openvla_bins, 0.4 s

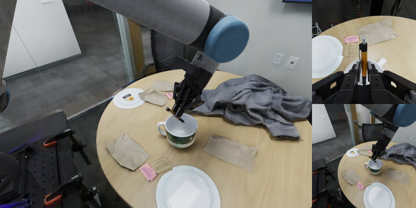R 73 22 538, -43 84 34, -48 -53 70, 13. Camera 524, -8 -77 -63

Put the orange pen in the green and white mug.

131 158 152 128 128 128 1
